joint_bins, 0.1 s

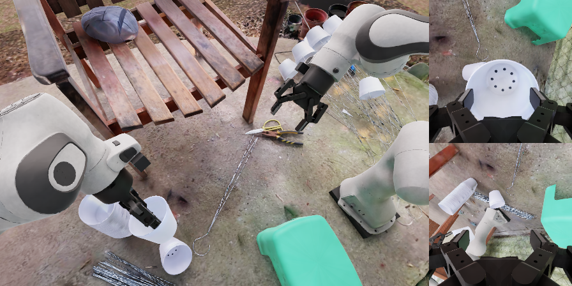R joints 39 -41 -15 -152 45 114 1, 261 -196 407, -24 74 -63, -67 -60 -44, 85. L joints -10 -39 -17 -138 -31 82 4, 194 241 407, -40 -20 -89, -84 -30 45, 78. Camera 18 156 969, 42 -22 -88, -45 -89 0

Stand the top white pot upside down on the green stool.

133 133 126 131 133 126 120 255 128 129 128 127 123 128 123 234
